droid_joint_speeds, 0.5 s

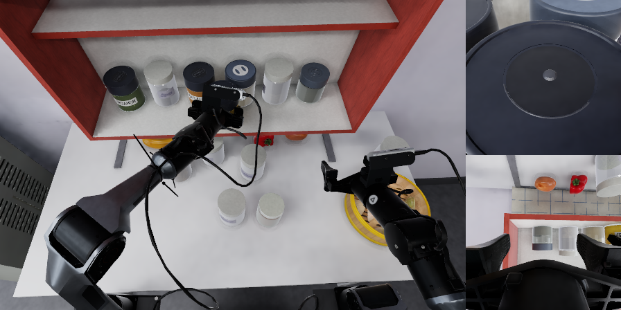R joints 5 45 -34 -2 22 6, 284 -269 254, 87 9 -49, -10 99 0, 98. L joints -34 105 -86 49 22 -58, 483 22 240, 83 -25 -51, -28 -96 1, 84. Camera -5 1 803, 51 -1 -86, -3 -100 -1

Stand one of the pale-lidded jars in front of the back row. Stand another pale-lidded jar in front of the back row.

[0.46, -0.48, 0.48, 0.11, 0.12, -0.16, 0.00, -0.04, -0.17, 0.14, 0.02, 0.04, -0.04, 0.03]
